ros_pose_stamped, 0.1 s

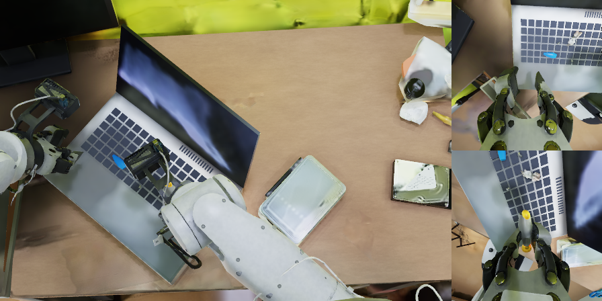R 446 38 101, 35 15 -93, 39 -92 -1, 19. L 580 216 123, 32 -36 -88, -74 -67 1, 31. Camera 189 12 1085, 32 -7 -94, -22 -97 0
right_pose: {position: {x: 0.4463, y: 0.0375, z: 0.1006}, orientation: {x: -0.962, y: -0.195, z: -0.189, w: 0.041}}
right_gripper: {position: 0.0195}
left_pose: {position: {x: 0.5797, y: 0.2156, z: 0.1232}, orientation: {x: 0.887, y: -0.390, z: 0.225, w: 0.104}}
left_gripper: {position: 0.0306}

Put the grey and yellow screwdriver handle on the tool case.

right_pose: {position: {x: 0.4284, y: 0.0088, z: 0.1075}, orientation: {x: -0.965, y: -0.179, z: -0.190, w: 0.038}}
right_gripper: {position: 0.0000}
left_pose: {position: {x: 0.5757, y: 0.2065, z: 0.1202}, orientation: {x: 0.907, y: -0.346, z: 0.221, w: 0.096}}
left_gripper: {position: 0.0310}
